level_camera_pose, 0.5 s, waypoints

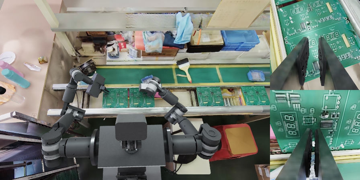R 120 1166 454, -9 99 13, -100 -9 -2, 3. L -196 1126 429, 59 80 -15, -30 4 -95, 11. Camera 1302, 2 93 37, 100 -2 0
R530792363491599513400491498003 L451782357559580485470504405011

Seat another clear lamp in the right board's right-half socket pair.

R530793364498599515400498498000 L451782357559580485470504405010
